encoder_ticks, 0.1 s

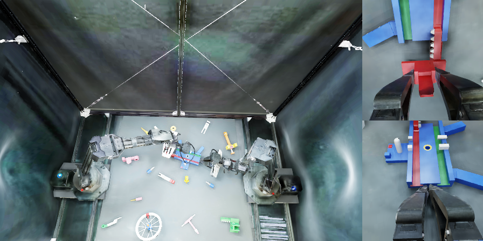R joints -29 22 69 -11 -63 0, 130 -141 13, 25 85 -47, 96 -28 0, 0. L joints 23 28 -3 1 64 38, 189 52 45, 1 2 -100, -96 28 -1, 27. Camera -202 5 1269, 43 -2 -90, 2 -100 3
1722,2296,2827,1919,1335,2046,0,2314,2368,2017,2063,2771,2478,27

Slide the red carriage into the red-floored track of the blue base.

1722,2295,2827,1919,1335,2046,0,2295,2403,1954,2063,2800,2460,0
